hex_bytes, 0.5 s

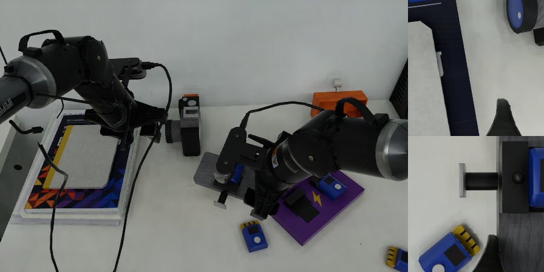R 69 498 340, -25 90 35, 40 -24 89, 62. L -135 461 430, 19 95 25, 97 -15 -19, 49. Camera 581, -3 74 67, 100 4 0

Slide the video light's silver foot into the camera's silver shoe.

7498C06B95F397246E89B676A006574D48C8B04A0C
